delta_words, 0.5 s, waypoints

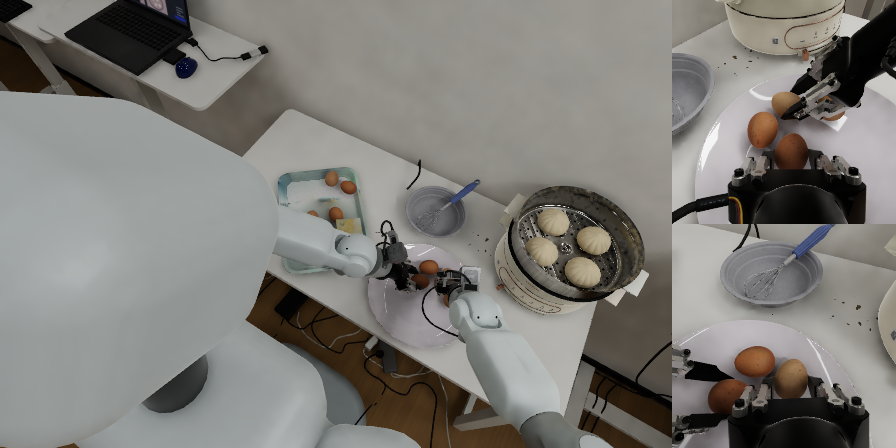R 312 1040 424, 7 79 61, 99 0 -11, 42. L 234 1041 413, 64 77 7, 12 0 -99, 43. Camera 1071, 0 87 50, 100 0 0

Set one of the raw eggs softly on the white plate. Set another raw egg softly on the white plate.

R left 4 up 19 near 13 tipaway 0 open 16 L left 13 up 23 near 1 tipaway 0 open 18
